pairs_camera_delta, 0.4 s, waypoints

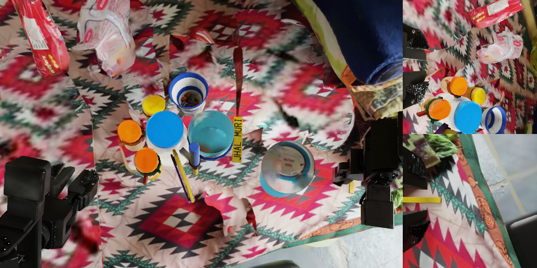R 357 113 842, 17 37 91, -97 -8 22, 31. L -224 72 652, 7 -41 91, 98 21 2, 17. Camera 865, 0 -35 -94

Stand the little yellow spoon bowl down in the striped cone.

R: position x=+4 y=+8 z=+20 rotation rx=-0.1 ry=+0.0 rz=+0.0 grip=+1 | L: position x=+0 y=+0 z=+0 rotation rx=+0.0 ry=+0.0 rz=+0.0 grip=+1
